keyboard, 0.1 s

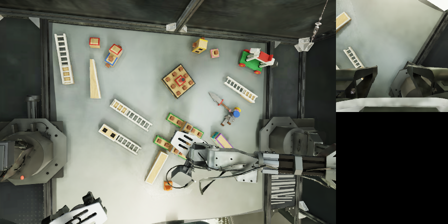R 218 633 -122, 0 100 1, 87 1 -50, 31. L -104 516 -243, 1 100 -4, -89 -1 -45, 53. Camera 711, 24 97 -4, 97 -24 0

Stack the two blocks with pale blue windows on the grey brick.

R> d1 f2 x31
